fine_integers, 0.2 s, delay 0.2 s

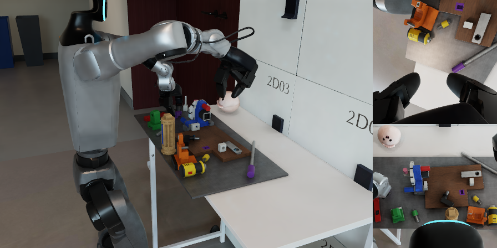R 331 -163 221, -23 -7 -97, 93 26 -24, 34, tips -16 63 128, -16 106 125, -50 44 59. L 329 239 21, 6 -32 -95, 63 74 -21, 51, tips 13 52 125, 14 112 132, 46 41 54. Camera -90 -920 514, 34 85 -40, 93 -37 1
33115,-16285,22120,-18022,-23775,2932,3360,-1584,6322,12785,-1640,10562,12512,-5023,4394,5851,32869,23899,2119,9808,27795,-4248,5111,1282,5221,12504,1384,11195,13180,4602,4051,5416

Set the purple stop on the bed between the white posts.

33108,-16265,22108,-18015,-23773,2935,4019,-1578,6358,12781,-1615,10474,12494,-5022,4395,5839,32750,24616,4172,9779,27805,-4262,5865,1282,5221,12504,1390,11220,13183,4602,4051,5412
